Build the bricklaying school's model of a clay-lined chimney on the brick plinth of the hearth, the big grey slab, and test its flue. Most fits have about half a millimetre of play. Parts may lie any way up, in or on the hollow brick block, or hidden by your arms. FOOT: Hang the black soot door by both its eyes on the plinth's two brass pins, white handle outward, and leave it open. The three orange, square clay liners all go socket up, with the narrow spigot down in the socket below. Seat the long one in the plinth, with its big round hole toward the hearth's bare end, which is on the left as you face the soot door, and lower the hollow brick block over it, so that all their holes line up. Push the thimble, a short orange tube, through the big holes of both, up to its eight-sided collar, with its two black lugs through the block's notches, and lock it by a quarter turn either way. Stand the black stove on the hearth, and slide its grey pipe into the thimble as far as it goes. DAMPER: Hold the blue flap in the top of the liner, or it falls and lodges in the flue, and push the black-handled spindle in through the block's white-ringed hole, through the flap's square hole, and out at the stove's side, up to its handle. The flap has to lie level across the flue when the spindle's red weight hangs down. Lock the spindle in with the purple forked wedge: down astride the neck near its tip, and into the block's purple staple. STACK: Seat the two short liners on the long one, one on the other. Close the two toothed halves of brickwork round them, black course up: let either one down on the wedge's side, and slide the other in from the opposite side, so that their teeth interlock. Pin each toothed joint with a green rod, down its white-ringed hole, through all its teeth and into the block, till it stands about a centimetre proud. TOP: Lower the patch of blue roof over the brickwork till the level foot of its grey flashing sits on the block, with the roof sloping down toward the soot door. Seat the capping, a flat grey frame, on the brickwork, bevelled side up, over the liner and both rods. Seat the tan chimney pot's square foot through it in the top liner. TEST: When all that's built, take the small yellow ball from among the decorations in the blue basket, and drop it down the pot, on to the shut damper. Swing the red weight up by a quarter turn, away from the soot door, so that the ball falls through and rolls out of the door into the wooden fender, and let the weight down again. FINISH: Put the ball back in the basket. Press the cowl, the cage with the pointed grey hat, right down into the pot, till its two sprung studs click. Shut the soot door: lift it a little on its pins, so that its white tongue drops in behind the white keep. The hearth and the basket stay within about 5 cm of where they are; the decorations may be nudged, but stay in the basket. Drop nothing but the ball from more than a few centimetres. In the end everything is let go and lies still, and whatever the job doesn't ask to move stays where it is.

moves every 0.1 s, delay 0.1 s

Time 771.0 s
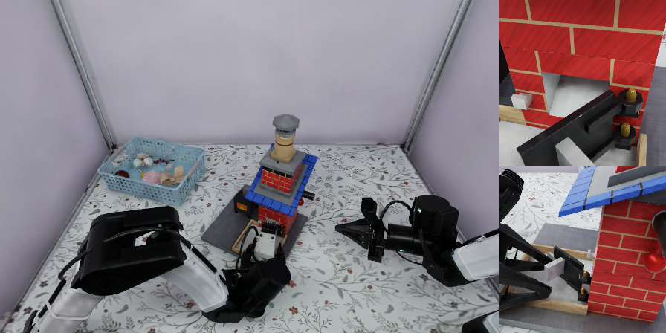C540 R550639354410520538536487592000 L514661362524524594597503474048

L501486510501504496500
L502488508501505496500
L503490508501505497500
L503493507501505498500
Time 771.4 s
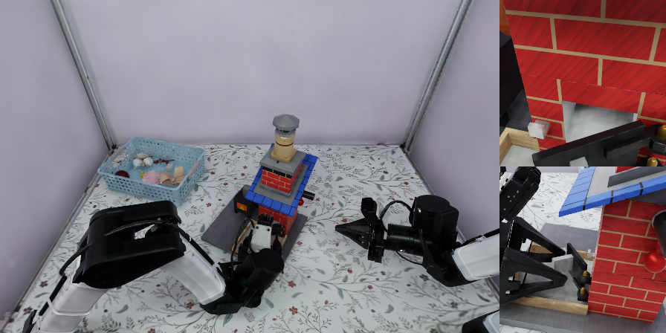C540 R550639354410520538536487593000 L513659366524522595597502475048

L504495507500505499500
L504498507500505499500
L504501507499504500500
L505503508499504500500
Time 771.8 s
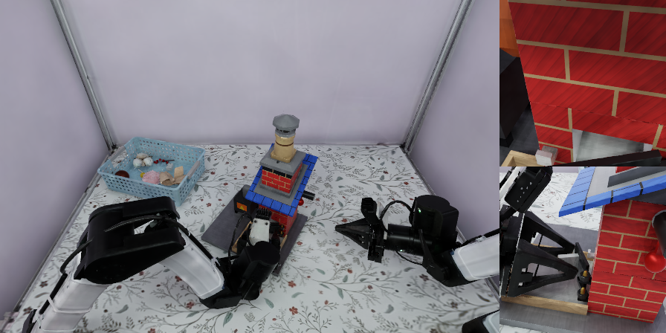C540 R550639354410520538536487593000 L512658370525520595597501475048

L504506504498503500493
L503507501497502500493
L504503495496502500487
L505501491496503500491
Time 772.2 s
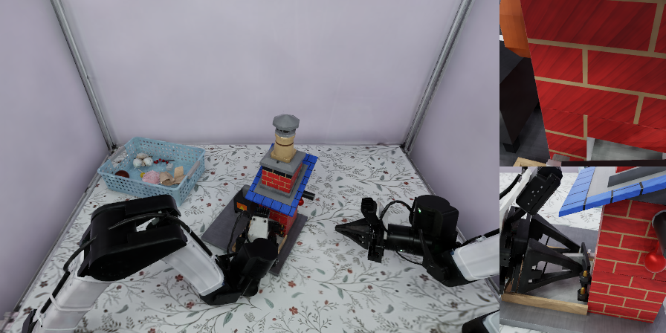C540 R550639354410520538536487593000 L511659372523521595597502476040

L505500489496503500495
L506495488497503499500
L506492489497503498500
L505491490497503498500
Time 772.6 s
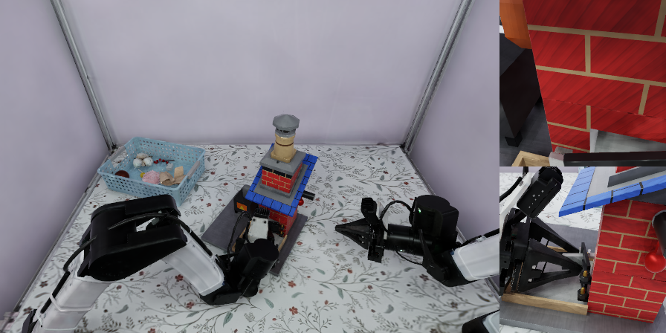C540 R550639354410520538536487593000 L510660372523523595597503476033

L505490490497503497500
L506490491498503497500
L506490491498503497500
L506490492498503497500
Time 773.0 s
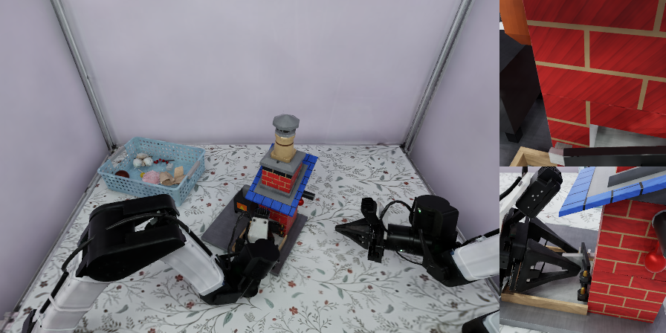C540 R550639354410520538536487593000 L510660371522524595597504476033

L506490492498503497500
L506490492498503497500
L506490492499503497500
L506491493499503497500
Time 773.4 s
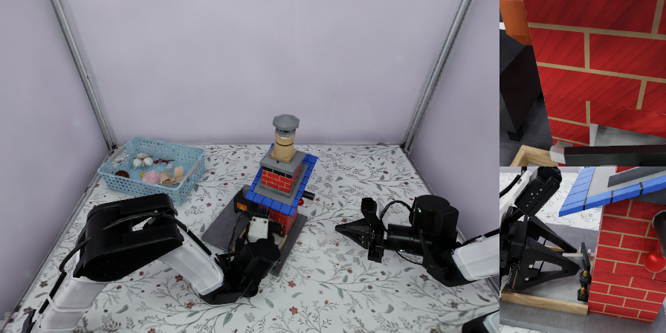C540 R550639354410520538536487593000 L511659370523524594597503476033

L503497497
L498503501
L497506501
L496505502
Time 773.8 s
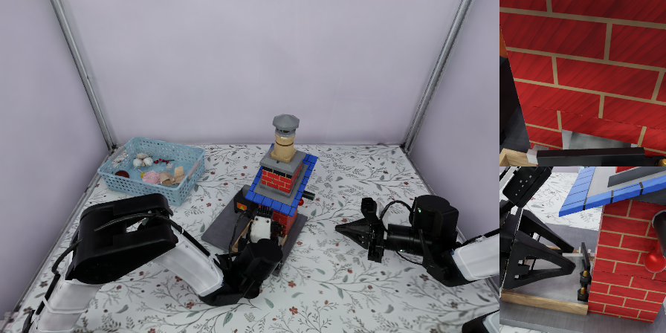C540 R550639354410520538536487593000 L513657368527524593596500473033

L497503502
L497502502
L498502503
L498502502
L499501502
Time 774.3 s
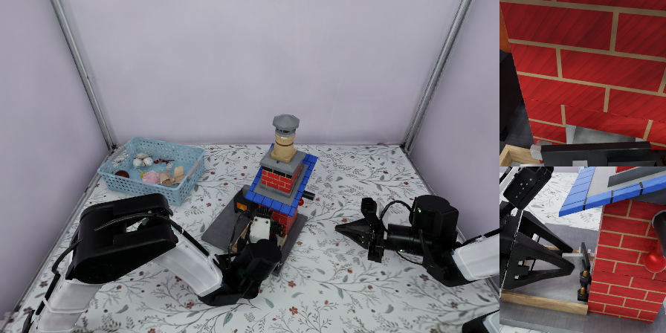C540 R550639354410520538536487593000 L512657368526525593596501473033

hold
hold
hold
L500501500501500500467
L500501500501500500467
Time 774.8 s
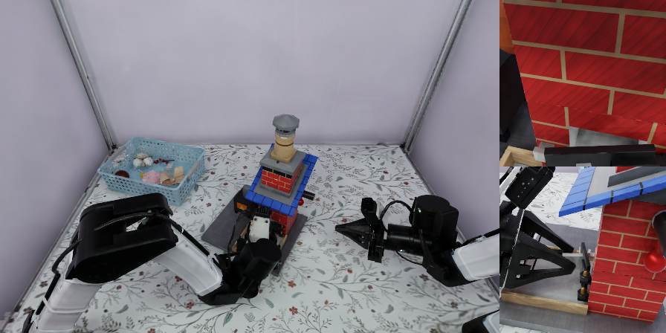C540 R550639354410520538536487593000 L512657369526525593596501473025

L500501500501500500483
L501502499500501500494
L501502499500501500494
L501502499500501500494
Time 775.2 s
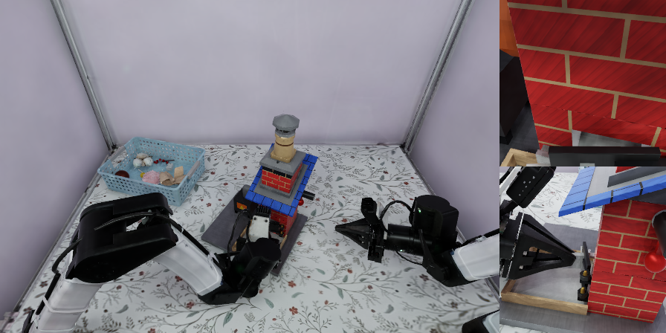C540 R550639354410520538536487593000 L512657369526524594596500474006

L501502499
L501502499
L501502499
L501502499
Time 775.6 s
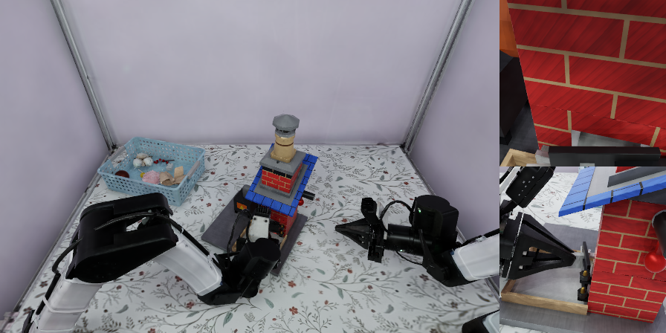C540 R550639354410520538536487593000 L512657369526524594596500473006

L501502499
L501502499
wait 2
L500500500501501499494
L499498501502501497494
L499497501502501496494
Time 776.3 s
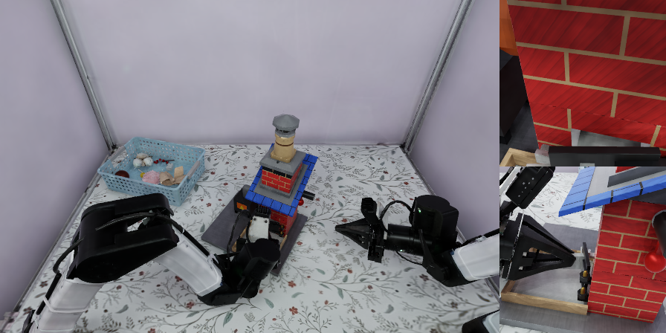C540 R550639354410520538536487593000 L512657369526524594596500473006

L499496501502501496494
L500495501501500498494
L500495500500499500494
L500494501499499500494
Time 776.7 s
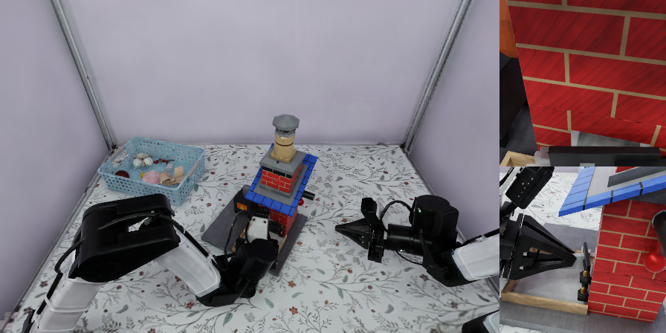C540 R550639354410520538536487593000 L512657369528522593596500471006

L500494501498499501494
L500494501
L500494501
L500494501
L500494501
